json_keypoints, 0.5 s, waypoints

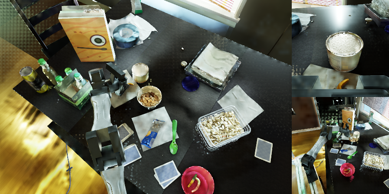R 604 267 12, 82 -37 -43, -42 -91 -1, 18. Camera 148 1 805, 46 17 -87, 31 -95 -1
{"arm": {"points": [505.1, 311.2, 64.1, 611.6, 283.9, 12.5, 595.9, 249.5, 12.1]}}

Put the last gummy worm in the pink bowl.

{"arm": {"points": [504.8, 310.9, 64.0, 609.4, 279.6, 12.2, 597.2, 253.0, 11.9]}}
